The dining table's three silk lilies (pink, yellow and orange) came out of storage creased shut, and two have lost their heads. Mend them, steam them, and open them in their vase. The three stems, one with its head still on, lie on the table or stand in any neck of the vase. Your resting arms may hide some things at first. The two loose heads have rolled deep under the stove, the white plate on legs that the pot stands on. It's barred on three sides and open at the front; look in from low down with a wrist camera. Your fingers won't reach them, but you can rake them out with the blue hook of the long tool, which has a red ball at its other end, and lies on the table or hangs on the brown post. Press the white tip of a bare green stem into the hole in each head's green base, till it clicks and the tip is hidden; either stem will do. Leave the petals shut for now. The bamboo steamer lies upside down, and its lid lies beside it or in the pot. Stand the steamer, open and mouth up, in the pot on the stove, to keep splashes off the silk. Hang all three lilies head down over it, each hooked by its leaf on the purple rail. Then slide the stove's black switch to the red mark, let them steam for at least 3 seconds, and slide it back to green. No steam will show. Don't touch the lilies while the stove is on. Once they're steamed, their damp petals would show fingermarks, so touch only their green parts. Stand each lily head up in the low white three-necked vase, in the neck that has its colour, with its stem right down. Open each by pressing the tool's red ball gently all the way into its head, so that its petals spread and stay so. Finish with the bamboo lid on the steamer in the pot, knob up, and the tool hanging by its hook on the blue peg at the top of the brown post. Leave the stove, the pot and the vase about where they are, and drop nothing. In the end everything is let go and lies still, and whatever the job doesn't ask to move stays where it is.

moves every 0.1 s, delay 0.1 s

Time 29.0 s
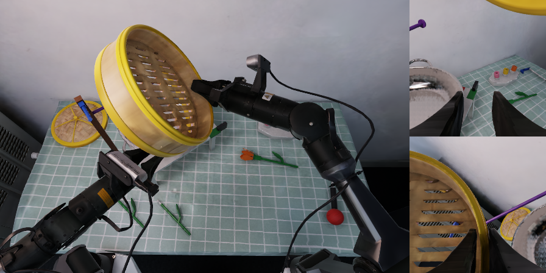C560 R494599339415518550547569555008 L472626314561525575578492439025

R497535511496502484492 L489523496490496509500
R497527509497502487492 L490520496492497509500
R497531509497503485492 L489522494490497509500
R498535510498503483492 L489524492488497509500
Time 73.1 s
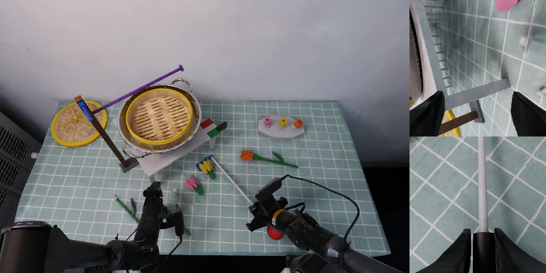C560 R539701299470584544583500556018 L461690310500557582502582443059

R510499492502502502490
R499487505505501503490
R497479507506501504490
R498474505507501505490
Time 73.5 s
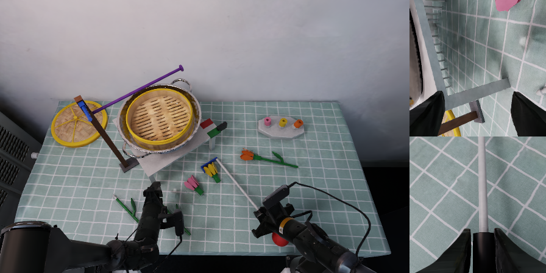C560 R541698297468581549584500555018 L461690310500557582502582443059

R500483502505501503490
R502493500
R501498500
hold
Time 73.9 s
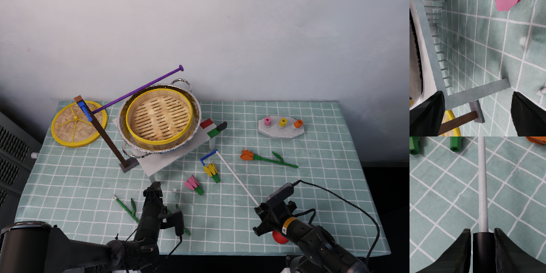C560 R541694297466578553584500554018 L461690310500557582502582443059

hold
hold
hold
R512500508500507500490
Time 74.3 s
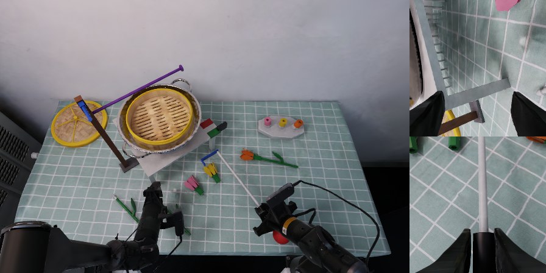C560 R541694297467578553584500554018 L461690310500557582502582443059

R525501515500515500490
R535500518500521500490
R538500518501523500490
R540500515501523500490
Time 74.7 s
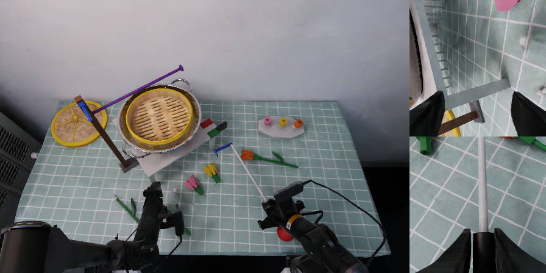C560 R549694301476578558592500539018 L461690310500557582502582443059

R541500512501524500490
R542500509501524500490
R543500507500524500490
R543501503500524500490
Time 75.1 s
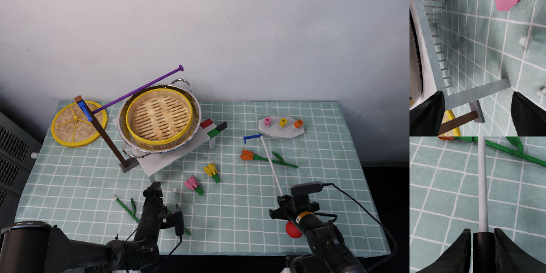C560 R562694305493578562599499513018 L461690310500557582502582443059

R543500501501524500490
R543500497501524500490
R543500494500524500490
R543501492500524500490
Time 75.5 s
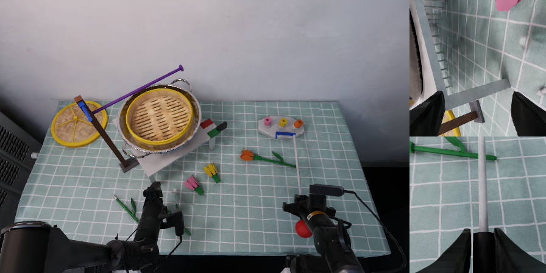C560 R576694305510578562599499485018 L461690310500557582502582443059

R543502490500524499490
R535504497501518499490
R527506504502513499490
R518507510502507499490
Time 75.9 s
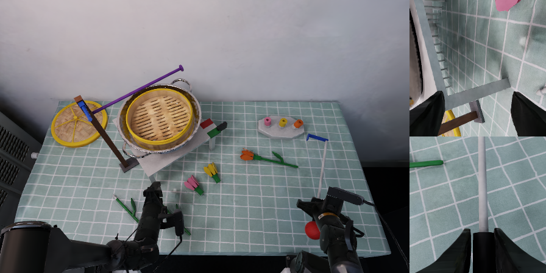C560 R589694303525578558592498462018 L461690310500557582502582443059

R513508512502503499490
R509509513
R507508513503501499490
R506508513503501499490
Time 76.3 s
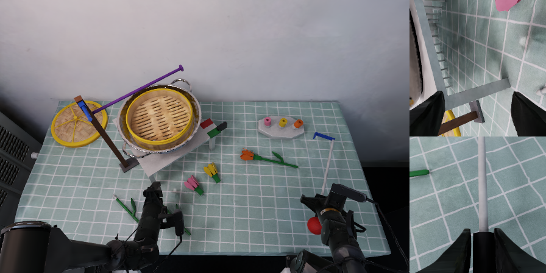C560 R593697306527577558591498459018 L461690310500557582502582443059

R506509513503501499490
R506511511
R505511511502500499490
R504511511
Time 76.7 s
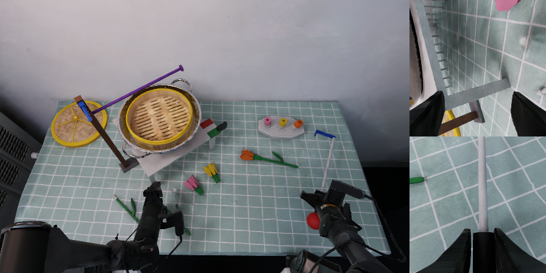C560 R595700310528576559590499457018 L461690310500557582502582443059

R503511511502499498490
R503512509
R503511508
R503510505
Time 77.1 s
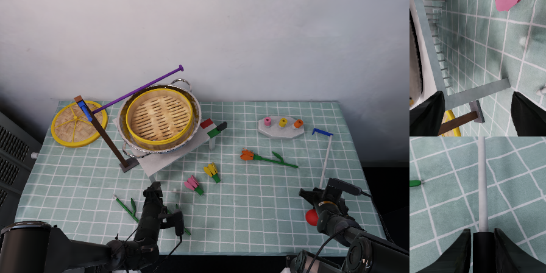C560 R596704313528575560591499459018 L461690310500557582502582443059

R502509502500500500490
R501509501499500501490
R501509500498500501490
R501509500497500501490
